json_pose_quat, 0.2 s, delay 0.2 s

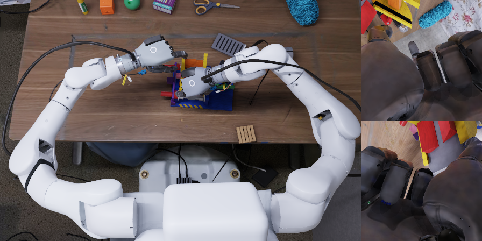R 436 -2 176, 41 -3 -91, -8 -100 0, 78, tips -67 -125 231, -67 -217 231, -25 -142 130, -7 -151 124, 12 -154 121. L 514 47 236, 30 -49 -82, 53 -63 57, 35, tips -55 143 227, -55 188 228, -20 146 129, -1 148 123, 18 153 118. Camera -14 54 1279, 29 -1 -96, -2 -100 0
{"right": {"position": [0.436, -0.002, 0.176], "rotation": [0.006, 0.977, -0.038, 0.209], "gripper": 0.078, "thumb": [-0.067, -0.125, 0.231], "index": [-0.067, -0.217, 0.231], "middle": [-0.025, -0.142, 0.130], "ring": [-0.007, -0.151, 0.124], "little": [0.012, -0.154, 0.121]}, "left": {"position": [0.514, 0.047, 0.236], "rotation": [0.294, 0.900, 0.315, 0.064], "gripper": 0.035, "thumb": [-0.055, 0.143, 0.227], "index": [-0.055, 0.188, 0.228], "middle": [-0.020, 0.146, 0.129], "ring": [-0.001, 0.148, 0.123], "little": [0.018, 0.153, 0.118]}}

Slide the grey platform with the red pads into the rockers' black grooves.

{"right": {"position": [0.433, -0.001, 0.176], "rotation": [0.001, 0.978, -0.039, 0.206], "gripper": 0.092, "thumb": [-0.069, -0.119, 0.230], "index": [-0.069, -0.223, 0.229]}, "left": {"gripper": 0.038, "index": [-0.055, 0.187, 0.228]}}
